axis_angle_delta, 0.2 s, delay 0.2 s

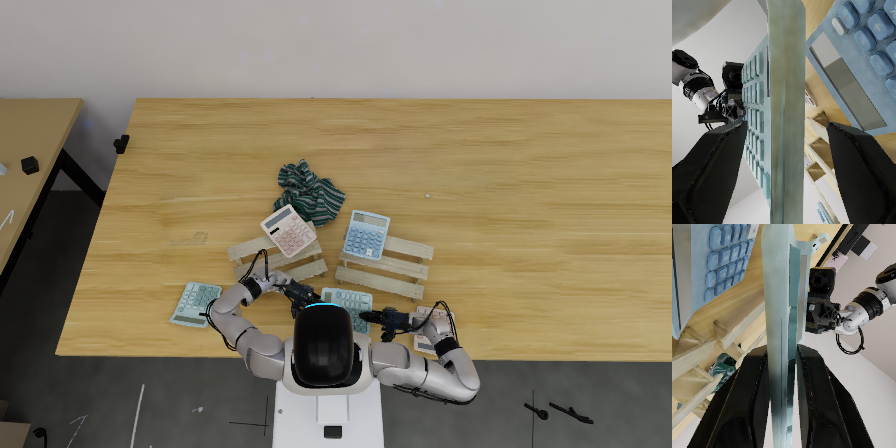R 161 -94 131, 25 92 -29, -48 38 79, 13. L 189 10 110, -35 -87 -35, 55 11 -83, 45. Camera -166 -20 1192, 51 0 -86, 0 -100 0

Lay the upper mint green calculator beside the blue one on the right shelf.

right rotation: 0.19 -0.93 -0.30 0.1; gripper: 0.1
left position: 0.3 0.8 0.2; rotation: 0.83 -0.32 0.46 0.2; gripper: 4.6
